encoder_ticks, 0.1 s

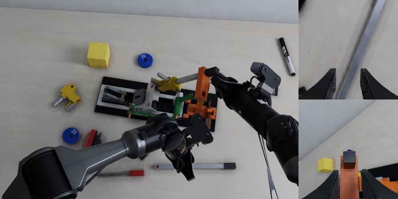R joints 13 81 -48 79 18 -34, 385 -153 229, 74 46 -50, -4 -71 -71, 27. L joints -55 116 -84 -11 50 13, 228 -82 76, 3 -25 -97, -88 -47 9, 31. Camera -1 -14 951, 40 4 -91, 10 -99 0
2192,2975,1498,2947,2251,1662,27,1417,3371,1096,1920,2613,2195,31

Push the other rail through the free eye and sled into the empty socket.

2192,2975,1498,2947,2251,1662,27,1398,3398,1073,1938,2628,2291,32
